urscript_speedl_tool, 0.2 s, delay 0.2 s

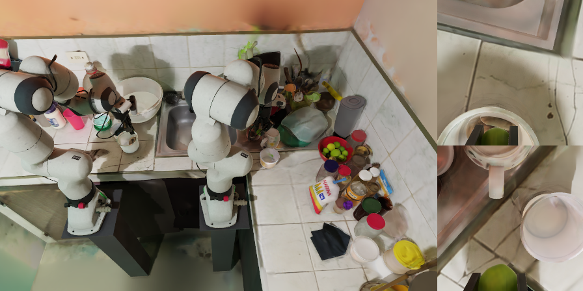R 207 996 880, -2 99 -16, 72 -9 -68, 31. L -460 1052 936, 18 98 -5, 27 -10 -96, 23. Camera 1189, 0 78 62, 100 0 0

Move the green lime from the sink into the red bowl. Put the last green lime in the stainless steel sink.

speedl(in_tool([0.084, 0.081, 0.007, -0.04, 0.10, 0.45]), a=5) # right
rq_move(254) # right
speedl(in_tool([0.083, 0.078, 0.017, 0.09, -0.15, -0.58]), a=5) # left
rq_move(255) # left
